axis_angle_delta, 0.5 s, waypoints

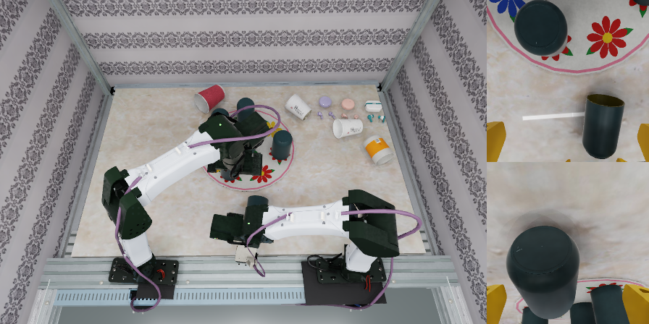R 119 -8 80, 42 2 -91, 12 99 8, 84. L 251 29 199, 25 -4 -97, -8 -100 2, 92. Camera -162 -1 955, 50 1 -87, 0 -100 -1

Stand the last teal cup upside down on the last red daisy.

right position: 0.7 -1.5 0.3; rotation: -0.96 -0.25 -0.12 4.9; gripper: 8.4
left position: -0.3 1.9 1.1; rotation: 0.98 -0.13 0.17 2.6; gripper: 9.3
